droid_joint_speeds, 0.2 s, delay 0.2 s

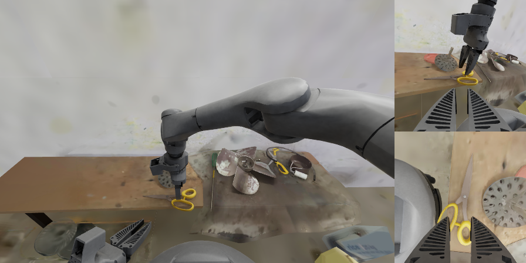R joints 38 8 -116 -67 54 -56 39, 462 105 58, 2 2 -100, 99 12 2, 47. L joints 116 1 -21 -140 -14 16 -38, 296 200 116, 79 -42 -45, -36 -91 22, 25. Base. Camera 43 25 690, 81 -1 -58, 0 -100 1

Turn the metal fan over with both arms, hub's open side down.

[-0.22, -0.52, 0.58, -0.43, -0.96, -0.15, 0.46, 0.60, 0.00, 0.00, 0.00, 0.00, 0.00, 0.00, 0.00, 0.78, 0.000, 0.000, 0.00]
